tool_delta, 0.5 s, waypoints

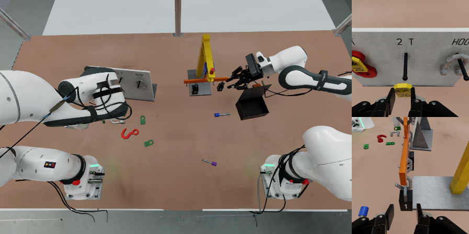R 293 793 503, -79 61 -7, -8 1 100, 41. L -322 731 435, 7 84 53, 99 -1 -11, 28. Camera 935, -1 93 36, 100 1 0

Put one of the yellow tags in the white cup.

R500500500500500500501 L500503497499501500472
